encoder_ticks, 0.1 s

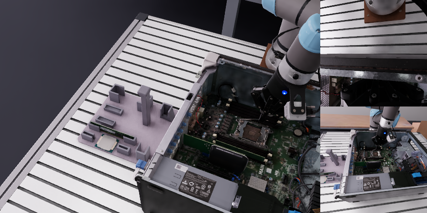R joints 68 -109 151 -136 -99 -22, 285 -18 66, 0 -17 -99, 0 99 -17, 0. Camera 950 -21 828, -58 -27 -77, -41 91 0
2822,806,3768,496,916,1798,0

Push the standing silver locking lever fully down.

2830,819,3774,478,916,1803,0
